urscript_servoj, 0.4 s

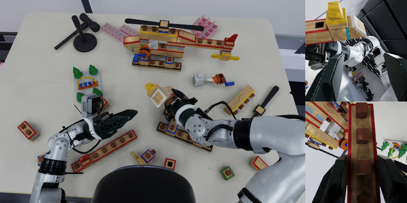R joints -114 -62 128 -30 -97 2 38, 336 -53 145, 80 38 -47, -60 61 -52, 31. L joints -19 38 -2 -5 -95 50 -50, 243 53 219, 17 -87 47, -60 29 74, 49. Camera 63 -5 700, 42 1 -91, 1 -100 0
servoj([-1.9844, -1.0735, 2.2284, -0.5272, -1.6847, 0.0278, 0.6587]) # right
rq_move(157) # right
servoj([-0.3246, 0.6604, -0.0398, -0.0810, -1.6640, 0.8802, -0.8746]) # left
rq_move(102) # left

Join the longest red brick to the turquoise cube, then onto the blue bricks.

servoj([-1.9326, -1.1958, 2.1730, -0.5950, -1.5155, 0.1635, 0.6168]) # right
rq_move(255) # right
servoj([-0.2957, 0.6218, 0.0211, -0.1171, -1.6362, 0.9240, -0.8585]) # left
rq_move(101) # left
